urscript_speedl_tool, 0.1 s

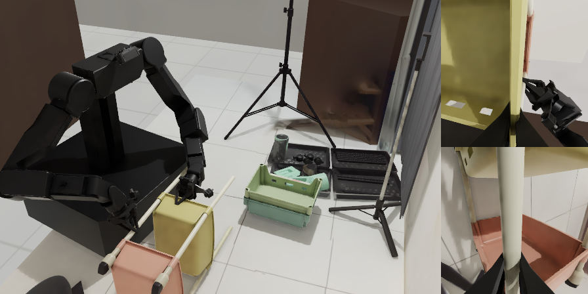R -303 1107 1095, 49 85 -18, 78 -53 -34, 14. L -163 1103 1234, -40 15 -90, -5 -99 -14, 2. Base. Camera 1403, 0 56 83, 100 0 0

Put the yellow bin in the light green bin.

speedl(in_tool([0.000, 0.000, 0.000, 0.00, 0.00, 0.00]), a=5) # right
rq_move(255) # right
speedl(in_tool([-0.016, 0.003, 0.006, -0.01, -0.05, 0.00]), a=5) # left
rq_move(255) # left
set_base([0.000, 0.000, 0.00])
